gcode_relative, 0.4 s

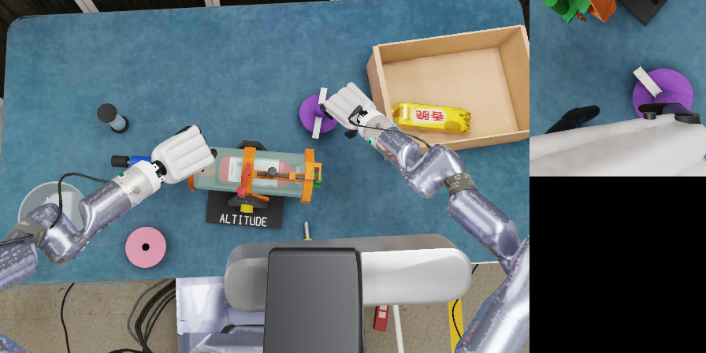R 508 -178 115, -23 12 -97, 81 58 -12, 43, tips -32 74 149, -33 130 147, -39 82 102, -49 85 83, -67 89 77. L 416 144 225, 1 0 -100, 39 -92 0, 22, tips 38 82 140, 43 120 138, 48 81 97, 58 84 76, 74 85 68. Camera 220 1 1124, 17 0 -99, -3 -100 0

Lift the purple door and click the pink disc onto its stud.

T1 G91 G1 X26.2 Y0.1 Z-0.7 A-3.8 B-2.5 C6.6 S50.0
T2 G91 G1 X0.0 Y0.0 Z0.0 A0.0 B0.0 C0.0 S9.3
